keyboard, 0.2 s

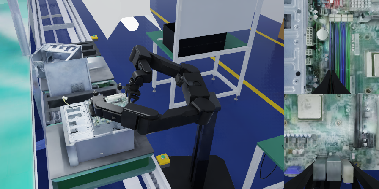R -80 949 1314, -34 94 -9, -30 -1 95, 53. L -243 963 1204, -9 89 46, 95 -5 30, 3. Base. Camera 1177, 0 56 83, 100 0 0

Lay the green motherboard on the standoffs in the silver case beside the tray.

R> d1 i1 l3 x41 L> d2 f9 s1 i1 l2 x3
